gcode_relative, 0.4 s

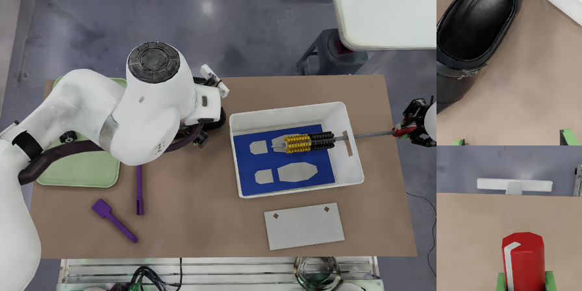R 519 -547 103, 0 4 -100, -99 -11 0, 29. L 499 80 192, 0 0 -100, -68 -73 0, 69. Camera 305 3 847, 23 -1 -97, -2 -100 0

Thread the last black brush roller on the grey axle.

T1 G91 G1 X-0.4 Y-0.1 Z0.1 A0.0 B0.0 C0.0 S0.0
T2 G91 G1 X4.0 Y47.7 Z0.2 A-0.1 B-0.1 C7.6 S69.7
